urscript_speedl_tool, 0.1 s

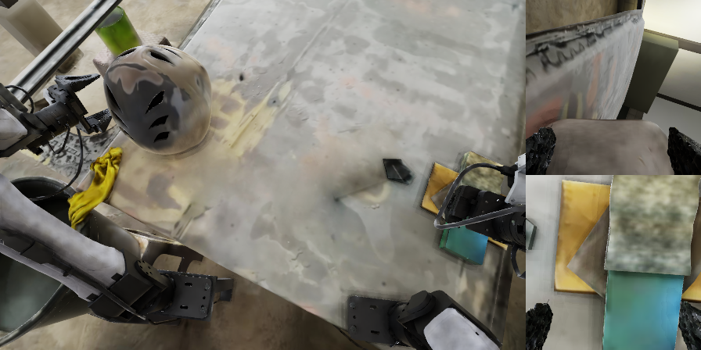R 356 489 106, 8 93 35, 92 7 -38, 93. L -407 477 406, 55 29 79, -2 -93 36, 83. Camera 552, -6 93 37, 100 6 0

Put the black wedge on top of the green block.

speedl(in_tool([0.077, -0.105, 0.050, 0.12, -0.37, -0.61]), a=5) # right
rq_move(0) # right
speedl(in_tool([0.000, 0.000, 0.000, 0.00, 0.00, 0.00]), a=5) # left
rq_move(31) # left
